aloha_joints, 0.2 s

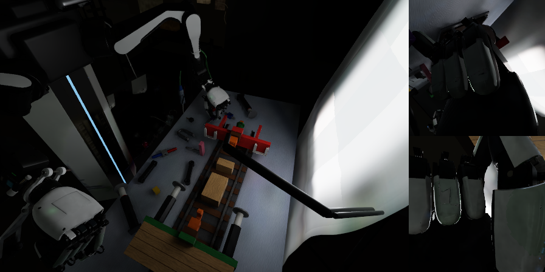R joints -32 -2 23 74 27 -150, 355 -359 231, 20 0 -98, -97 -13 -20, 0, tips 39 80 63, 39 56 67, 23 74 8, 39 72 -5, 53 72 -17. L joints 102 -52 65 -14 -80 49, 308 365 28, -8 -55 -83, 96 -28 9, 16, tips 32 -94 69, 31 -51 72, 20 -74 9, 32 -73 -5, 47 -73 -20. Camera 619 -317 679, -32 60 -73, 88 47 0
[1.782, -0.912, 1.134, -0.250, -1.403, 0.856, 0.17, 0.032, -0.094, 0.069, 0.031, -0.051, 0.072, 0.020, -0.074, 0.009, 0.032, -0.073, -0.005, 0.047, -0.073, -0.020, -0.560, -0.027, 0.393, 1.286, 0.480, -2.610, 0.00, 0.039, 0.080, 0.063, 0.039, 0.056, 0.067, 0.023, 0.074, 0.008, 0.039, 0.072, -0.005, 0.053, 0.072, -0.017]

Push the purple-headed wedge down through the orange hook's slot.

[1.823, -0.817, 1.052, -0.242, -1.516, 0.969, 0.00, 0.032, -0.094, 0.069, 0.031, -0.051, 0.072, 0.020, -0.074, 0.009, 0.032, -0.073, -0.005, 0.047, -0.073, -0.020, -0.560, -0.027, 0.393, 1.286, 0.480, -2.610, 0.00, 0.039, 0.081, 0.063, 0.039, 0.055, 0.068, 0.023, 0.074, 0.008, 0.039, 0.072, -0.005, 0.053, 0.072, -0.017]
